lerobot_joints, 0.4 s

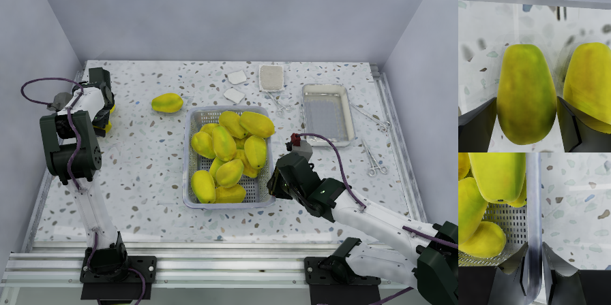R joints 44 63 33 -19 15 44, 221 -119 96, 65 26 -71, 2 -94 -33, 14. L joints 9 124 93 -41 -35 -78, 455 448 44, 16 61 -78, 98 -1 19, 66. Camera -159 7 962, 49 0 -87, 1 -100 0
{"right_j1.pos": 43.9, "right_j2.pos": 62.5, "right_j3.pos": 33.4, "right_j4.pos": -18.9, "right_j5.pos": 15.3, "right_j6.pos": 43.5, "right_grip.pos": 17, "left_j1.pos": 9.0, "left_j2.pos": 124.4, "left_j3.pos": 92.8, "left_j4.pos": -41.4, "left_j5.pos": -35.4, "left_j6.pos": -78.0, "left_grip.pos": 77}

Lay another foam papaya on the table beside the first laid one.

{"right_j1.pos": 43.9, "right_j2.pos": 62.5, "right_j3.pos": 33.4, "right_j4.pos": -18.9, "right_j5.pos": 15.3, "right_j6.pos": 43.5, "right_grip.pos": 0, "left_j1.pos": 8.9, "left_j2.pos": 124.2, "left_j3.pos": 93.0, "left_j4.pos": -41.9, "left_j5.pos": -35.5, "left_j6.pos": -78.2, "left_grip.pos": 92}
